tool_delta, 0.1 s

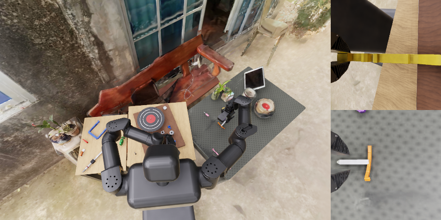R 465 1245 590, 7 99 -7, -69 10 71, 23. L 39 1197 235, 14 91 -39, 94 0 33, 14. Camera 1300, -2 87 49, 100 2 0

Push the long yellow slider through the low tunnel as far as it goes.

R500500500500500500501 L515500500500504500494
